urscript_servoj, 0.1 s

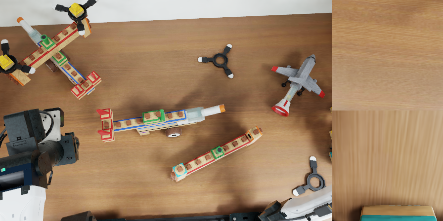R joints -55 112 66 -43 0 33, 189 -521 13, 0 0 -100, -100 -5 0, 56. L joints 11 55 55 -65 2 5, 216 282 208, 42 5 -91, 11 -99 0, 55. Camera 30 27 893, 36 -1 -93, -5 -100 -1
servoj([-0.9671, 1.9613, 1.1452, -0.7469, -0.0027, 0.5687]) # right
rq_move(106) # right
servoj([0.1880, 0.9645, 0.9600, -1.1263, 0.0275, 0.0900]) # left
rq_move(109) # left

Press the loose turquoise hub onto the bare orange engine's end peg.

servoj([-0.9662, 1.9596, 1.1429, -0.7477, -0.0050, 0.5699]) # right
rq_move(219) # right
rq_move(107) # left
